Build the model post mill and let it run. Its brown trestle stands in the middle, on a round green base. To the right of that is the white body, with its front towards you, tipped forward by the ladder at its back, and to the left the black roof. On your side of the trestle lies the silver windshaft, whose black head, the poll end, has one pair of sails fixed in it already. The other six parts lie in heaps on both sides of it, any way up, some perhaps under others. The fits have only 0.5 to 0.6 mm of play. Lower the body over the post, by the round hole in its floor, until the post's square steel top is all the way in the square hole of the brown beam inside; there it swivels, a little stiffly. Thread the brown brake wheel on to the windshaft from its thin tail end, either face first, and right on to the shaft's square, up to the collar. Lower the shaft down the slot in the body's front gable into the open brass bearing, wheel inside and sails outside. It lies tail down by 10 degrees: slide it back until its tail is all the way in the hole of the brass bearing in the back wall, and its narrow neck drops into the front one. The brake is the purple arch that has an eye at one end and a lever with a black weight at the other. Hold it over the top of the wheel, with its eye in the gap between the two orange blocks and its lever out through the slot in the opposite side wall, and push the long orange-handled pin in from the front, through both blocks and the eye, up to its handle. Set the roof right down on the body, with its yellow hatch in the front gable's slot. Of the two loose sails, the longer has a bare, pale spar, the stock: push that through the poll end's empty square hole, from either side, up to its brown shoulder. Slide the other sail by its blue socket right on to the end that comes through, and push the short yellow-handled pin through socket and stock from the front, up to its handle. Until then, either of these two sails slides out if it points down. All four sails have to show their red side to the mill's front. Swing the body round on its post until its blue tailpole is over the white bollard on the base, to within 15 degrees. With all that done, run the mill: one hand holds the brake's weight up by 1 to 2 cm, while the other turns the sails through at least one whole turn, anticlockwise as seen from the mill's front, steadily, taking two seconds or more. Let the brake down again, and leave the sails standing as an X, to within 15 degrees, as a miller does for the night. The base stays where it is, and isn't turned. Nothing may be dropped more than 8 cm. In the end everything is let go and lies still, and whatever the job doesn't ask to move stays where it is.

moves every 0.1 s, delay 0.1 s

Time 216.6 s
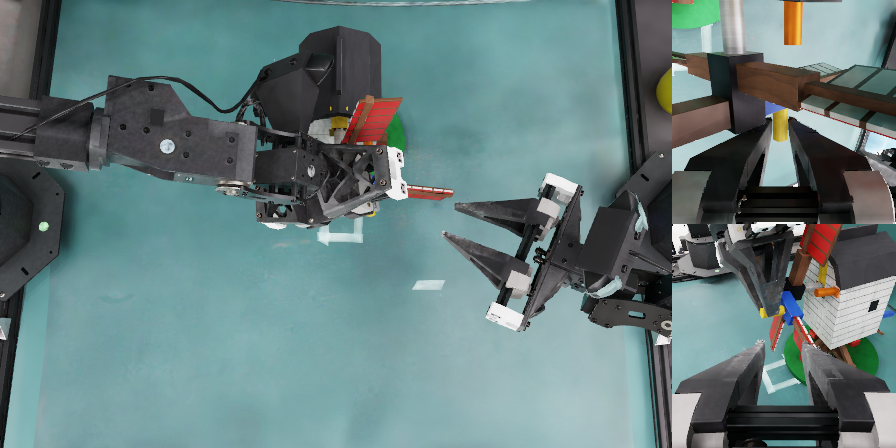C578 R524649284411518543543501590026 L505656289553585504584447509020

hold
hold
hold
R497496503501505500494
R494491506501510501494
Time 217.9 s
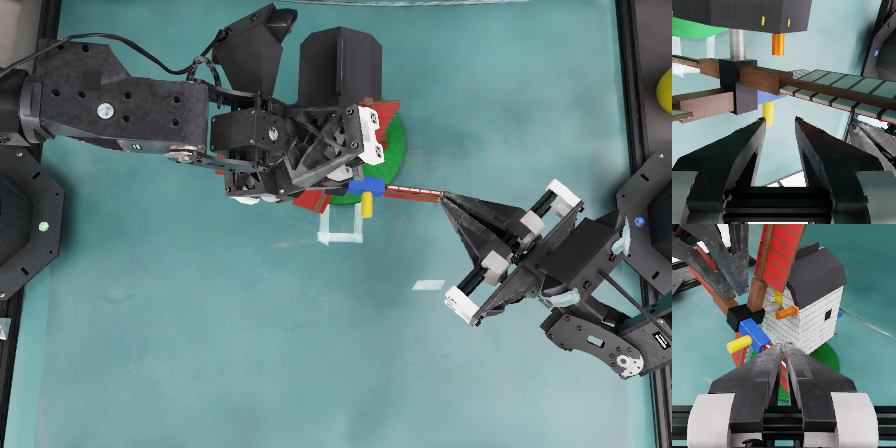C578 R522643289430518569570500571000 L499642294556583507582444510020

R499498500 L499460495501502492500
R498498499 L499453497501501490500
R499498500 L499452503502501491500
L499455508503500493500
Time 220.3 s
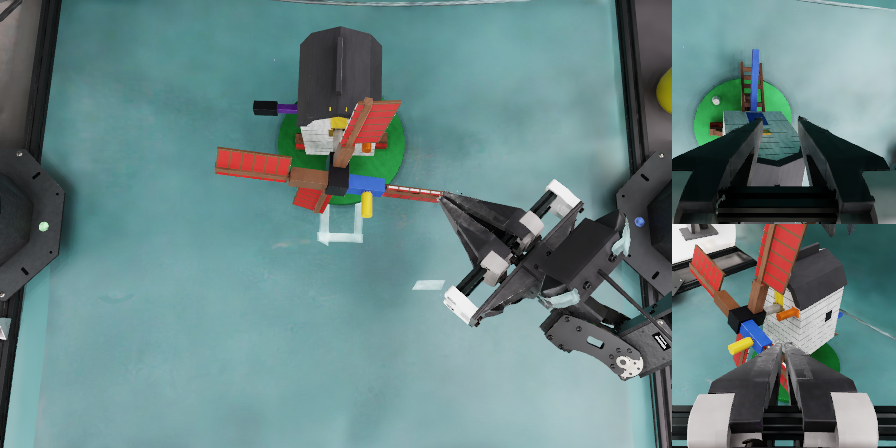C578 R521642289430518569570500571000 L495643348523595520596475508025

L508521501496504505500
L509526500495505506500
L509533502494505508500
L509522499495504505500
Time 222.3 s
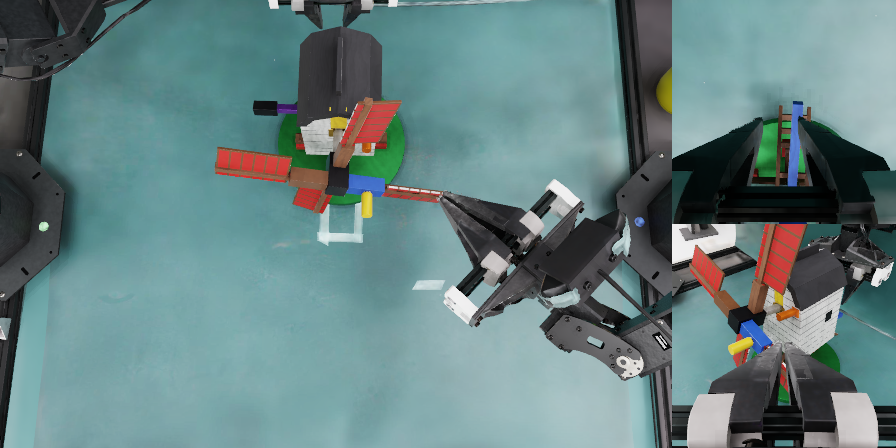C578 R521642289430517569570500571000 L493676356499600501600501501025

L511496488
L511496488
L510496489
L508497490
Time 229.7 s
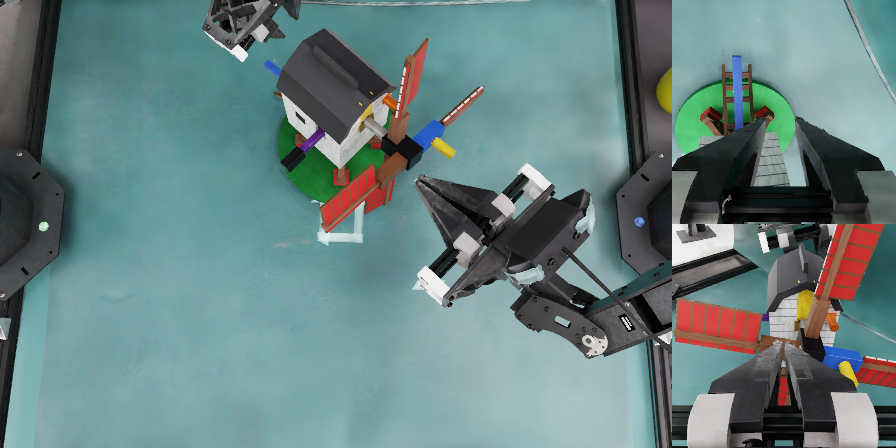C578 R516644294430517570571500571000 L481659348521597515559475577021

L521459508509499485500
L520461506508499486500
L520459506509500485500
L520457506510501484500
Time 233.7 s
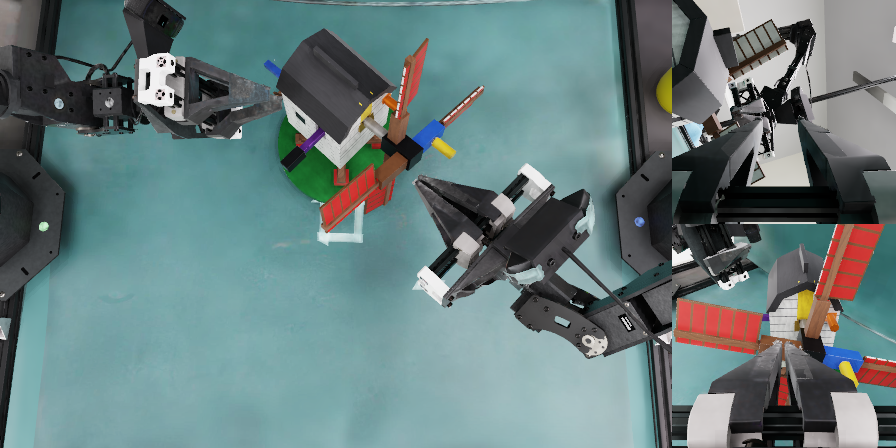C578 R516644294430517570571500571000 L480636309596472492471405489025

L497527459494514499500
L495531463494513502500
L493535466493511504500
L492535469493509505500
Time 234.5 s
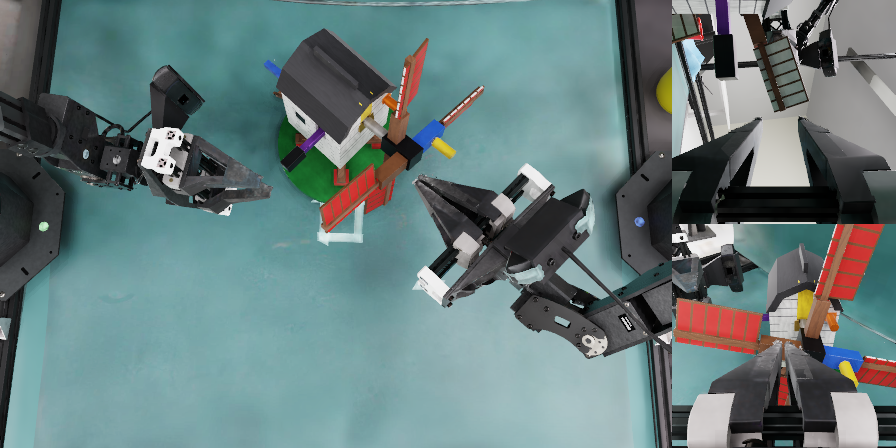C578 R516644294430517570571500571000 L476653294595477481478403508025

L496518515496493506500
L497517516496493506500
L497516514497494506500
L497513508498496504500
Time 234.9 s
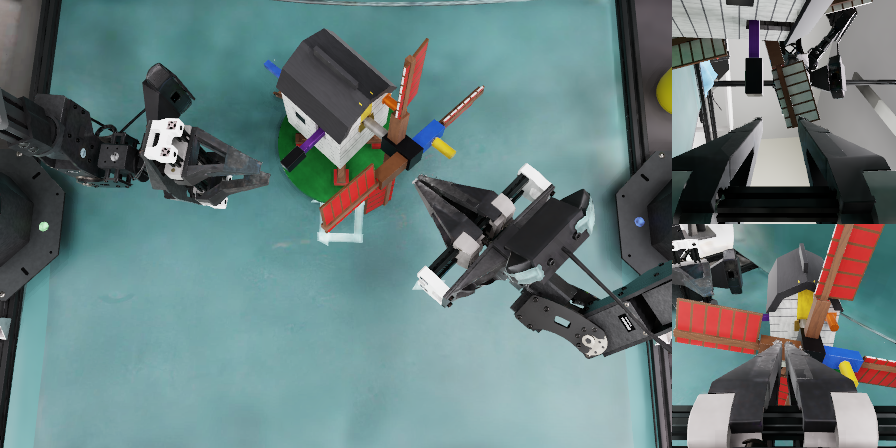C578 R516644294430517570571500571000 L475657300598482490483402511025

L498512506500497504500
L498511506501497504500
L498511508502496504500
L498510508502496503500
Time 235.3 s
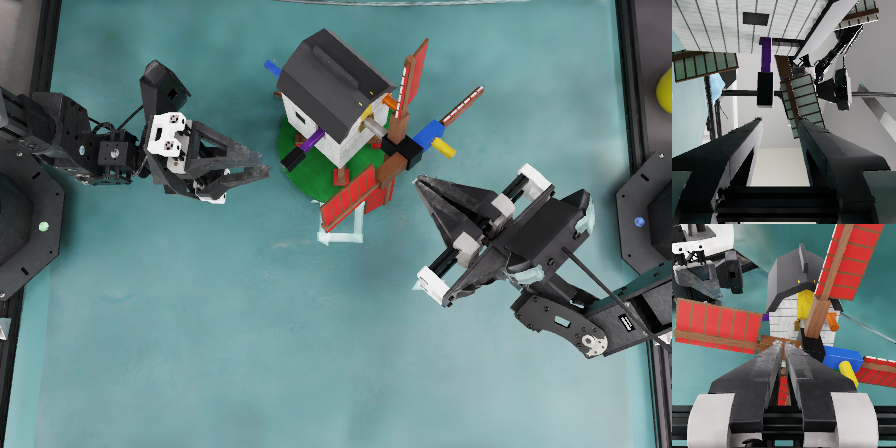C578 R516644294430517570571500571000 L475659302599485494486402510025

L498509507503496502500
L498509505503497502500
L499509503502498503500
L499509501
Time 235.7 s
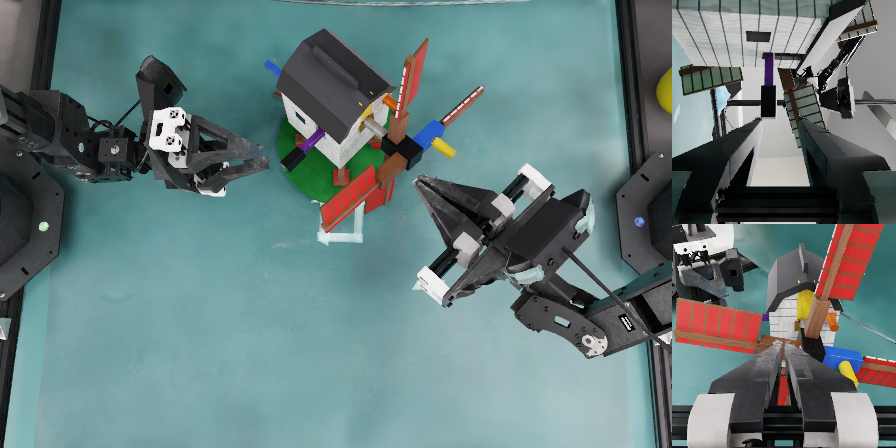C578 R516644294430517570571500571000 L475659305599486497487401508025

L498508500
L498506500
L498505499
L498505499
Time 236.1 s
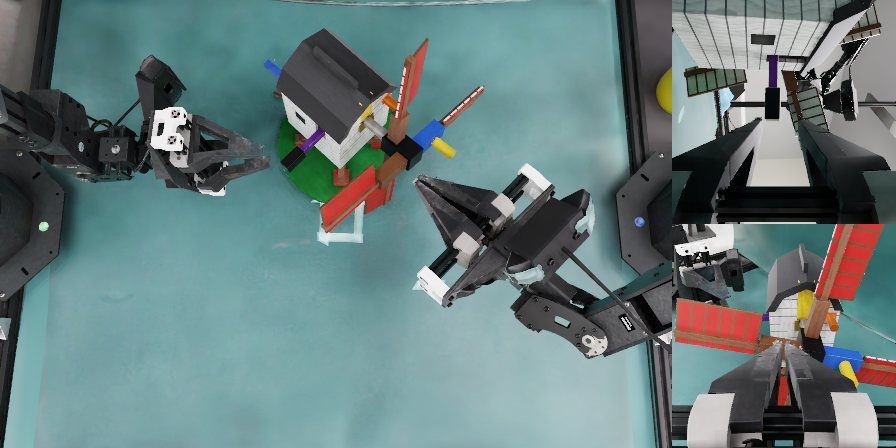C578 R516644294430517570571500571000 L475660305599487497487401507025

L499505499
L499504499
L500503498
hold
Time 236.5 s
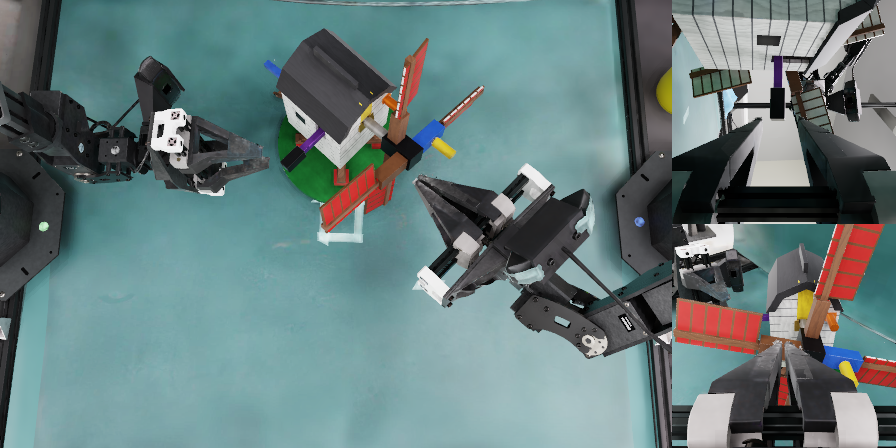C578 R516644294430517570571500571000 L475661305599488498488401507025

hold
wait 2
R497501505 L506499498
R493502508500499500500 L511499497500500499500
R490503511 L516497497
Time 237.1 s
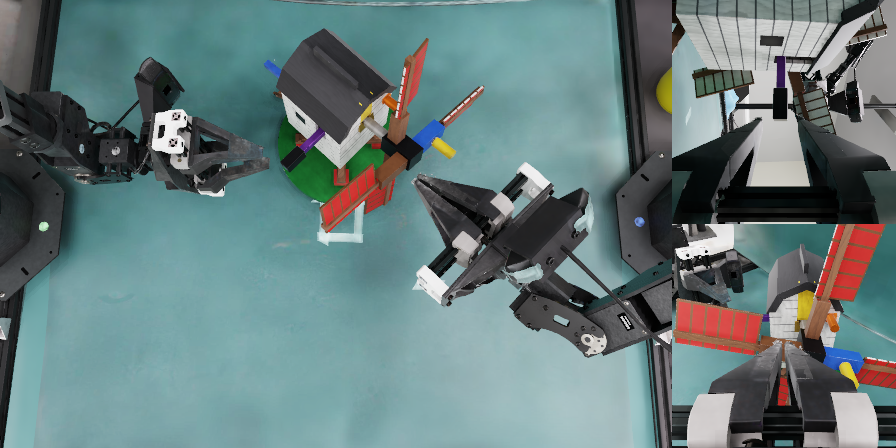C578 R515644295430517570571500571000 L476662305599489498489401507025

R489503511 L518496498
R490503509500499500500 L517496499
R492501505 L514497500
R493501505 L512496500499499498500
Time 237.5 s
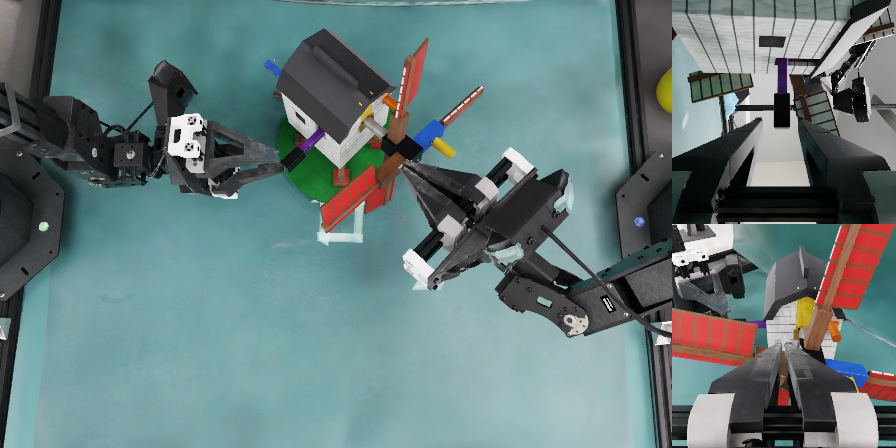C578 R512645298430517569570500571000 L480661304599489498489401506025

R493501504500499500500 L512496500
R494501505 L512496499
R493501506 L512496499
R495501504 L510496500
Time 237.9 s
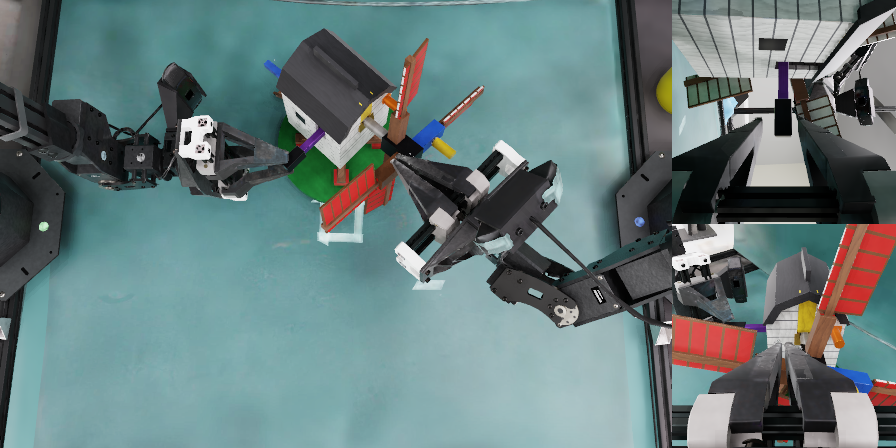C578 R510646300429517569570500572000 L482661304599488499488401506025

R497501503 L508497500
R498500500 L506496500
L505496500
L504497500
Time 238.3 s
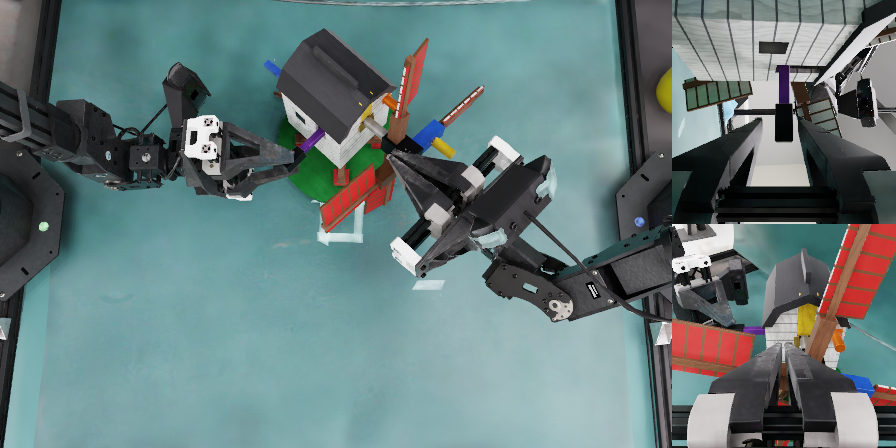C578 R509646301429517569570500572000 L484661304599488499488401506025

L504496500
L503498500
L502498500
hold
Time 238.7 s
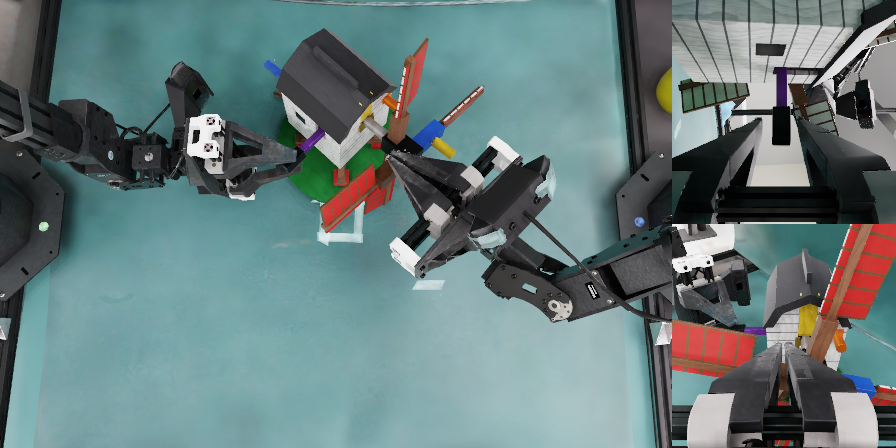C578 R509646301429517569570500572000 L485660304599487499487401507025

hold
hold
L500500500500499500474
L500500500500499500474
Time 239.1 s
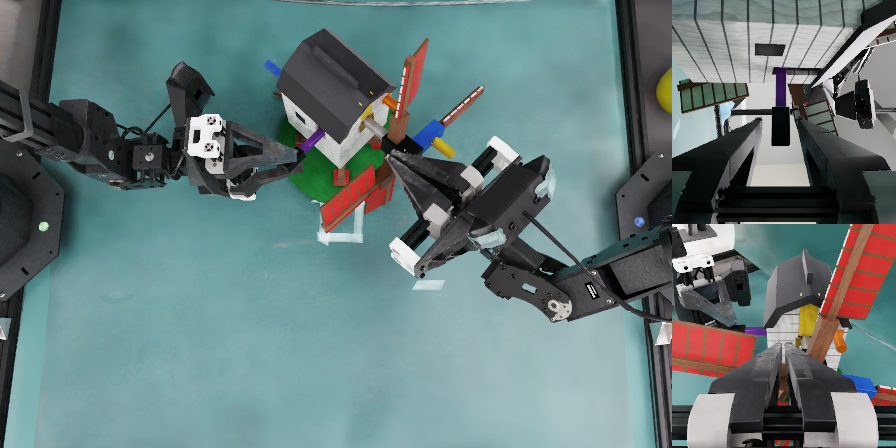C578 R509646301429517569570500572000 L485660304599487499487401507013

L500500500500500500487
L500500500500500500488
L500500500500500500488
hold
L499496501498501503490
L498492502495501505490
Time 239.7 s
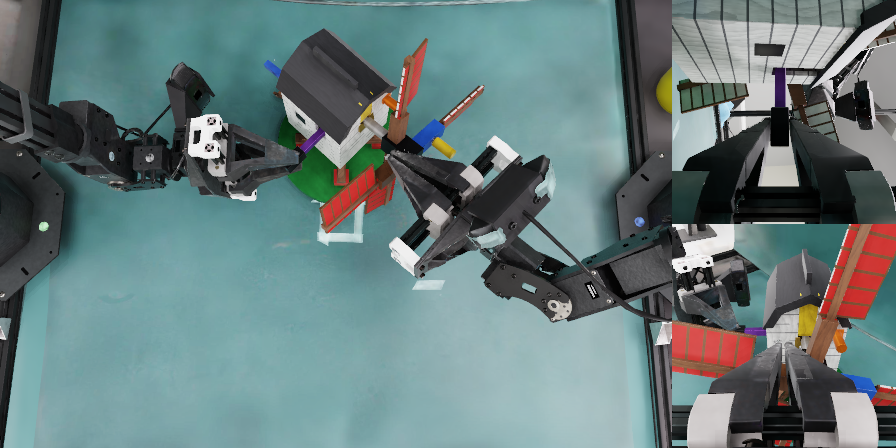C578 R509646301429517569570500572000 L485660304599488499488401508012

L498489501493501507490
L496487501493501508490
L496492502496501505490
L496496502
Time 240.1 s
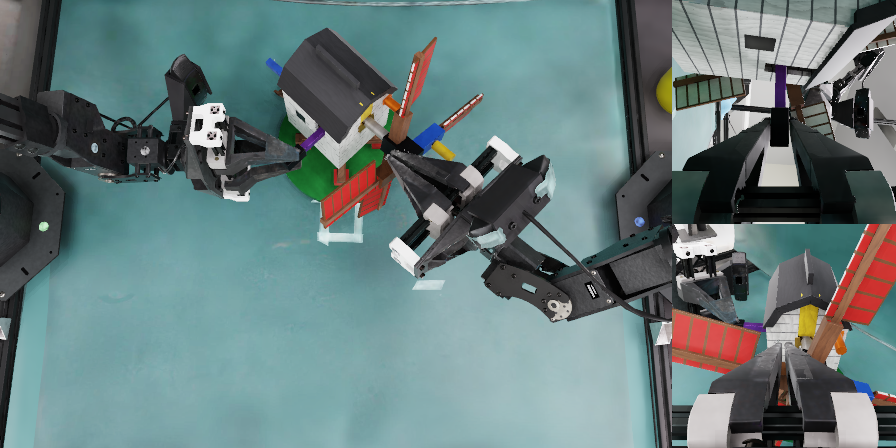C578 R509646301429517569570500572000 L485657304600496498496401516012

L497498501
L497498502
L497498502
L497497501
L498498502
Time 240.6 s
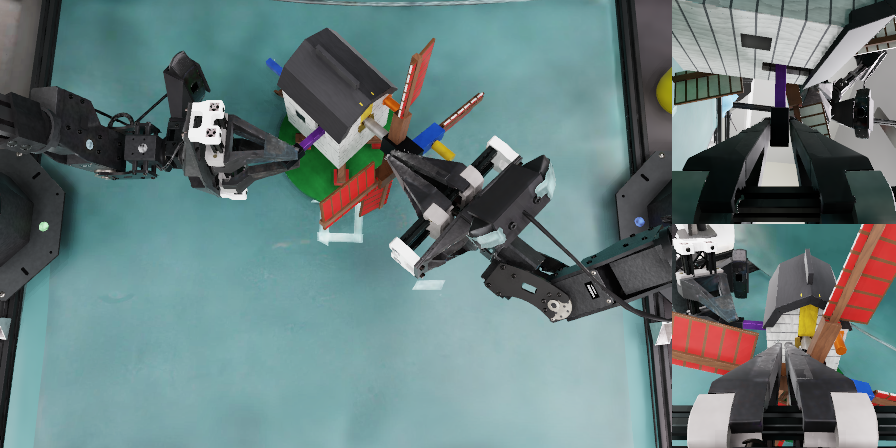C578 R509646301429517569570500572000 L485657304600496497497401516012

L499499502
L499499502
L499500502
L499499502
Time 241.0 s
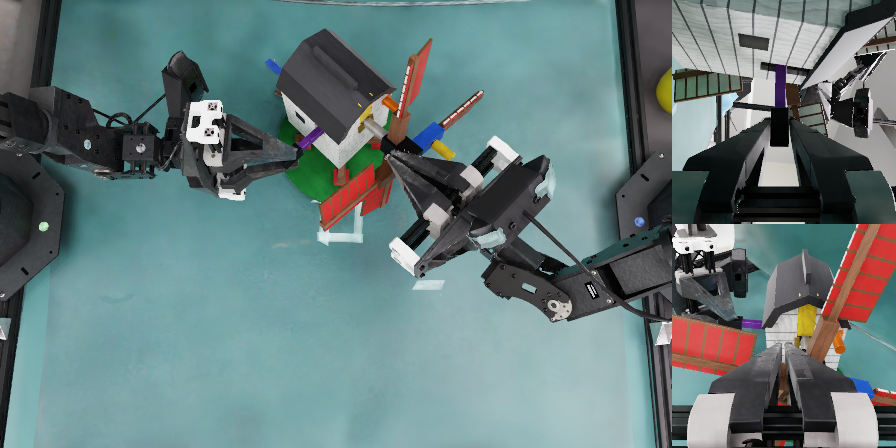C578 R509646301429517569570500572000 L484657304600496498497401516012

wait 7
R498502497
R496505494500499500500
R494510490
R493513488
R495517487
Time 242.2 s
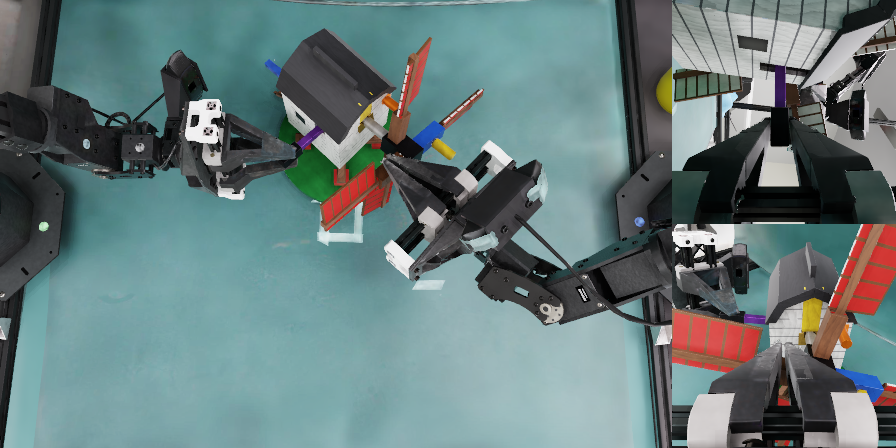C578 R507649299430518569570500571000 L484657304600496498497401516012

R497518488
R500521492
R502521494
R506521497
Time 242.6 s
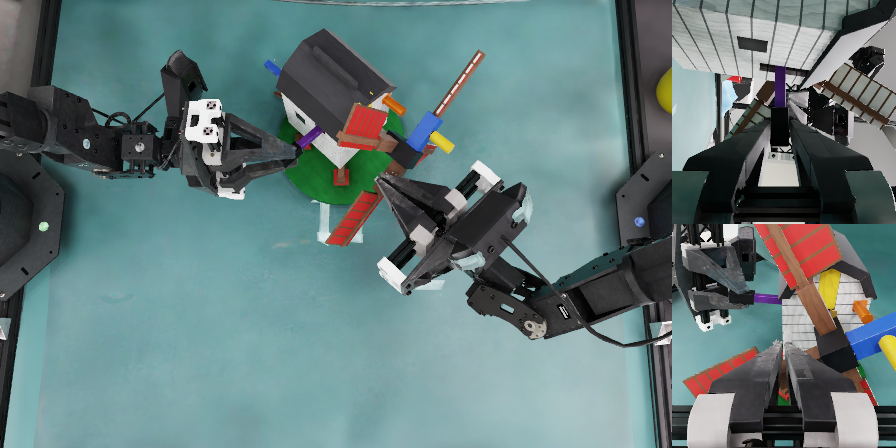C578 R506655297429517569570502572000 L484657304600496498497401516012

R510521500
R513520505
R515518508
R517515511
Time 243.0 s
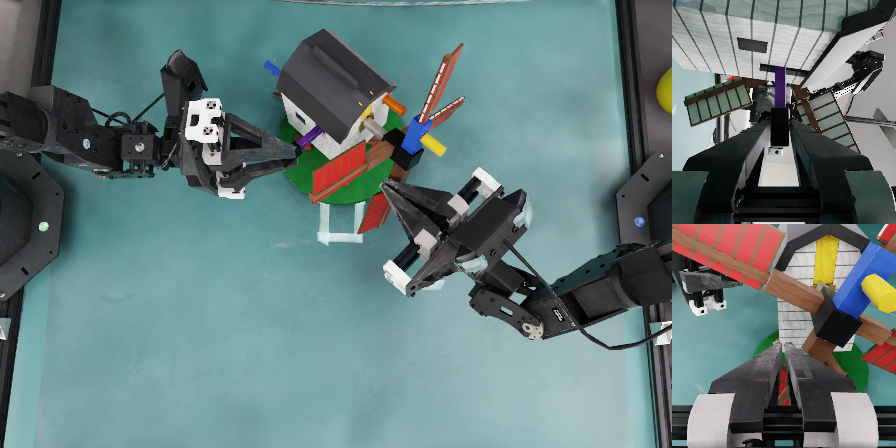C578 R509662298429517568569502572000 L484657304600496498497401516012

R518512513
R519509517
R520505519
R519499519
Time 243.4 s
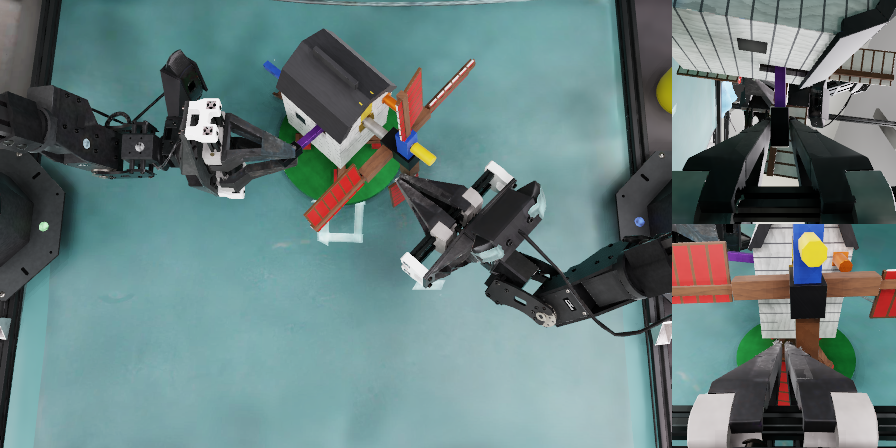C578 R513665301428517567568501573000 L484656304600496498497401516012

R519495520
R517491518
R516488517
R513486515
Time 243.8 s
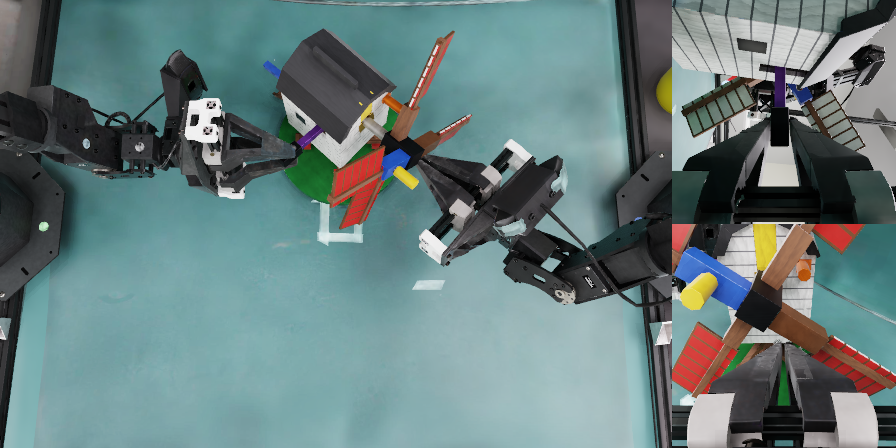C578 R519662307428517568569501573000 L484656304600496498497401516012

R511484514
R508483511
R506481509
R504481506
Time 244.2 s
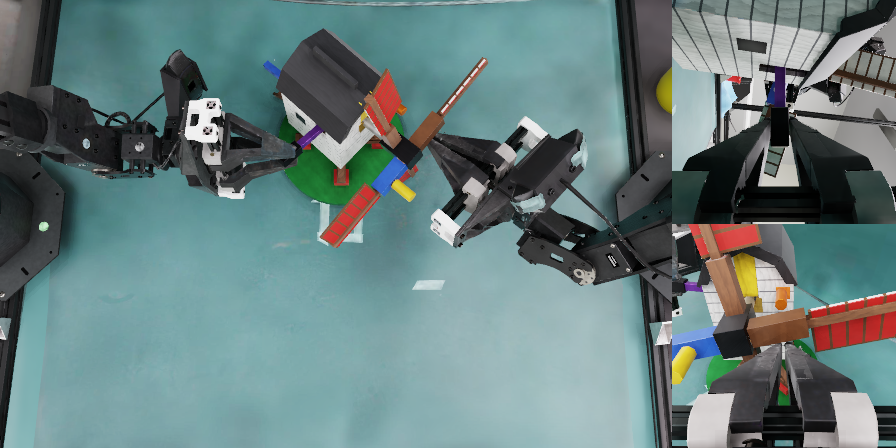C578 R521655311428517568569501573000 L484656304600496498497401516012

R501481504
R496480499
R492481496
R489483492
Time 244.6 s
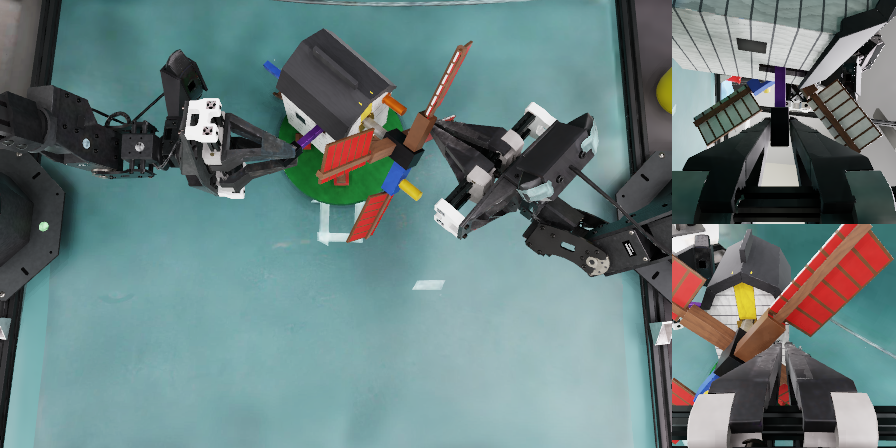C578 R520649311429517568569500572000 L484656304600496498497401516012

R488484490
R487487486
R485490484
R484496482
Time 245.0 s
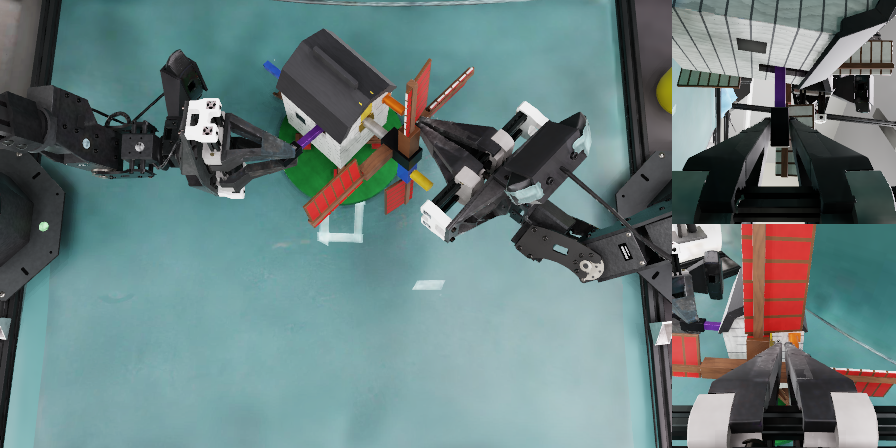C578 R515644308429517569570501572000 L484656304600496498497401516012

R484499481
R485504480
R486506481
R488510482
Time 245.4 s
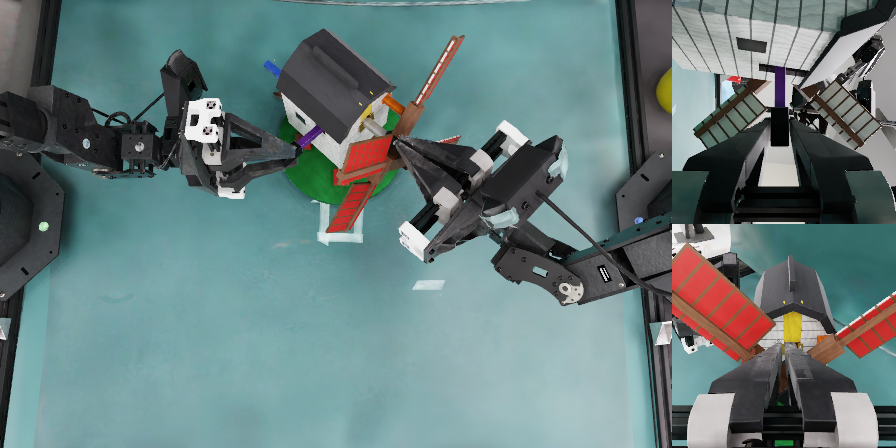C578 R510645303429517568570500572000 L484656304600496498497401516012

R490513483
R493513486
R495513488
R497512490
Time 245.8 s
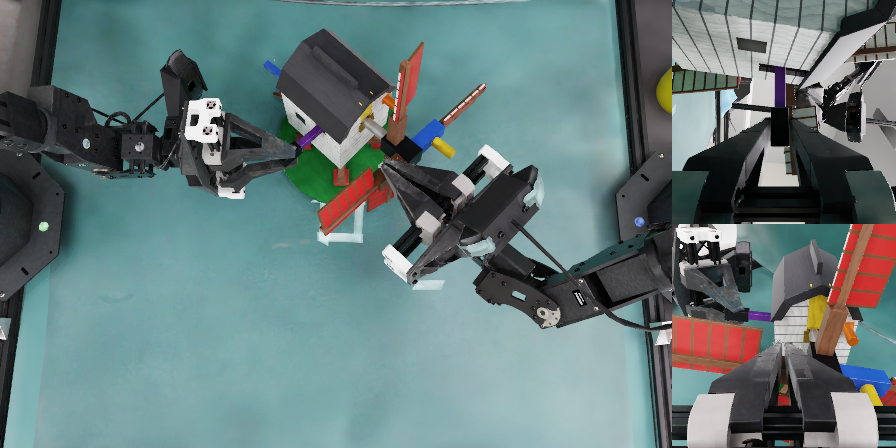C578 R507649299429517569570500572000 L484656304600496498496401516012

R498510491
R499509494
R500508495
R500507495
